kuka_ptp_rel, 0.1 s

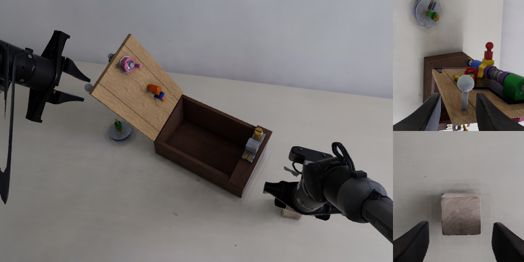R joints 17 99 -51 -9 36 31, 316 -228 64, 22 -4 -98, -12 -99 1, 56. L joints 5 88 -78 -27 60 -61, 380 250 270, 48 -36 -80, 82 -15 56, 33. Camera 9 -63 697, 59 12 -80, 20 -98 0

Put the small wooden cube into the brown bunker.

R: PTP_REL {A1 0.02, A2 -0.05, A3 0.05, A4 -0.02, A5 0.01, A6 0.02}
L: GRIP(33.8)
